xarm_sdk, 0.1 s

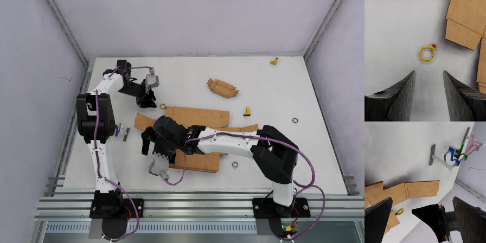R 232 170 112, 14 69 -71, 4 71 70, 85. L 453 183 53, 10 -78 -62, -99 -16 4, 38. Camera -167 21 946, 50 4 -87, 0 -100 -4
right.set_servo_cartesian([231.6, 170.0, 111.6, 135.1, 3.9, 172.9])
right.set_gripper_position(843)
left.set_servo_cartesian([452.6, 183.0, 53.2, 176.2, -51.9, -78.0])
left.set_gripper_position(381)

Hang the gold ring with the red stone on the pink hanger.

right.set_servo_cartesian([231.6, 170.1, 111.6, 135.1, 3.9, 172.9])
right.set_gripper_position(850)
left.set_servo_cartesian([454.4, 175.5, 48.7, 179.3, -55.8, -83.0])
left.set_gripper_position(395)
